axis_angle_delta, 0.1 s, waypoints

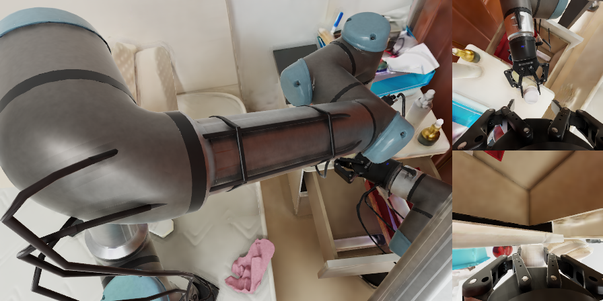R 525 -25 23, 41 88 -23, -91 42 0, 51. L 525 -20 98, 0 0 -100, -81 58 0, 87. Camera 66 5 752, 43 31 -85, 35 -92 -16

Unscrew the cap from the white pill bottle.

right position: 0.0 0.0 0.0; rotation: 0.64 -0.58 0.50 0.3; gripper: 1.2
left position: 0.0 -0.2 -0.2; rotation: -0.39 0.04 -0.92 0.2
